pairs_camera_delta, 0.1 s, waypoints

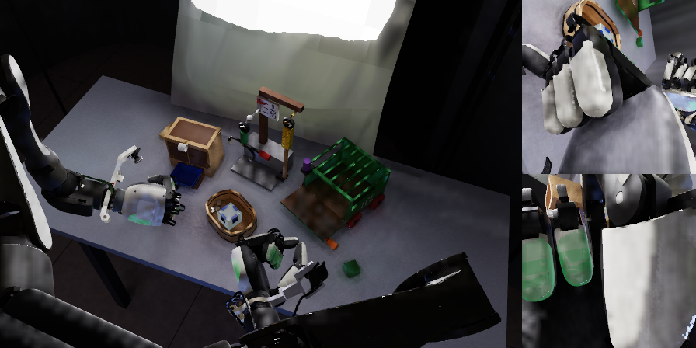R 72 135 849, 72 -29 63, 65 58 -48, 0, tips 31 84 72, 35 63 76, 26 77 6, 42 73 -5, 58 70 -17. L -218 49 1051, 21 11 97, 92 30 -23, 14, tips 19 -89 70, 21 -52 84, 10 -74 11, 26 -74 1, 43 -74 -10. Camera 880, 0 -63 -77

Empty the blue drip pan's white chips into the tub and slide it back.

R: position x=+1 y=+3 z=+1 rotation rx=-0.1 ry=+0.1 rz=+0.0 thumb thumb_x=+0 thumb_y=+0 thumb_z=+0 | L: position x=+3 y=-7 z=+5 rotation rx=+0.0 ry=-0.1 rz=+0.0 grip=-14 thumb thumb_x=+0 thumb_y=+0 thumb_z=+0 index index_x=+0 index_y=+0 index_z=+0
